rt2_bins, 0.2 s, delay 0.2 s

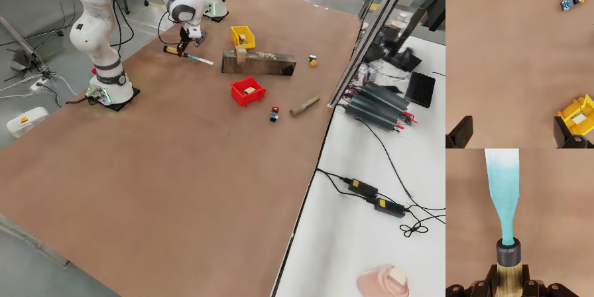R 100 -111 62, -34 -5 -94, 14 -99 0, 30. L 572 504 452, -9 4 -99, -2 -100 -4, 87. Camera 848 -1162 870, -23 56 -80, 89 45 6

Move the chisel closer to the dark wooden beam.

0 122 138 123 127 127 126 254 128 128 128 128 128 128 0
